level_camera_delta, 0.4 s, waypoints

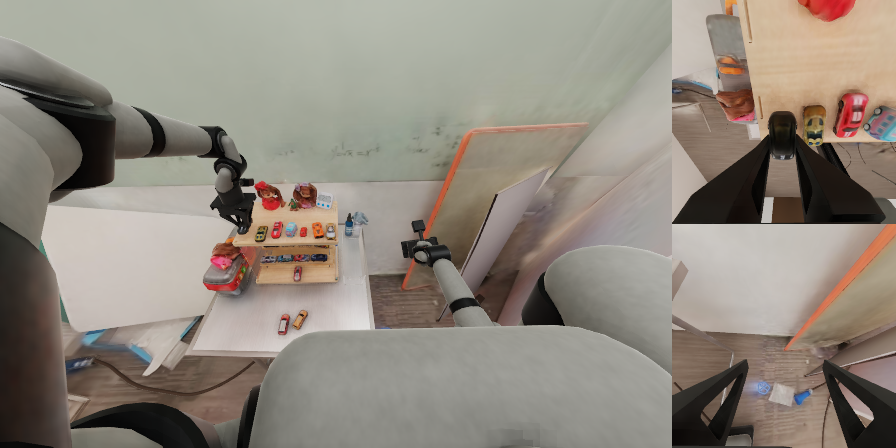R 342 629 520, 14 68 72, 98 -22 2, 89. L -282 396 416, -2 100 0, 100 2 0, 28. Base. Camera 693, 0 69 72, 100 0 0

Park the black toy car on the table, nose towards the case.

R500500500 L500486504502500500495 B500500500
